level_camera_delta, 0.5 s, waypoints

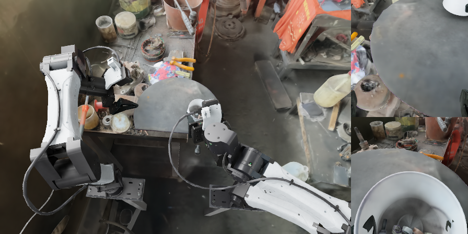R 77 604 330, -31 32 89, 95 2 32, 66. L -140 576 392, 78 59 22, 25 4 -97, 97. Camera 853, 0 89 46, 100 -1 0

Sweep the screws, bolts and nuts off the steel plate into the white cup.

R491527506498488495494 L498481501504497497501
